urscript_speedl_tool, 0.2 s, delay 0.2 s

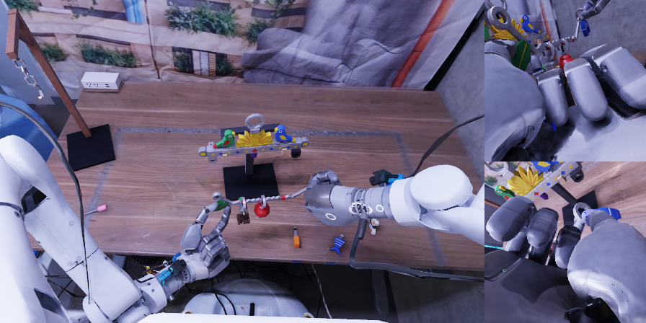R 180 613 364, 1 47 88, 95 -29 14, 2, tips -42 -159 232, -42 -168 234, -19 -135 143, 4 -133 146, 21 -137 140. L -50 659 338, 50 -67 55, 76 65 10, 22, tips -78 151 215, -80 184 217, -35 141 113, -14 141 110, 7 145 107. Camera 881, 0 81 58, 100 0 0

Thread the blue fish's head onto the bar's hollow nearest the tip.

speedl(in_tool([-0.010, -0.022, 0.005, 0.01, 0.01, 0.01]), a=5) # right
rq_move(255) # right
set_thumb([0.000, 0.000, 0.000]) # right
set_index([0.000, 0.000, 0.000]) # right
set_middle([0.000, 0.000, 0.000]) # right
set_ring([0.000, 0.000, 0.000]) # right
set_little([0.000, 0.000, 0.000]) # right
speedl(in_tool([0.000, 0.000, 0.000, 0.00, 0.00, 0.00]), a=5) # left
rq_move(255) # left
set_thumb([0.000, 0.000, 0.000]) # left
set_index([0.000, 0.000, 0.000]) # left
set_middle([0.000, 0.000, 0.000]) # left
set_ring([0.000, 0.000, 0.000]) # left
set_little([0.000, 0.000, 0.000]) # left
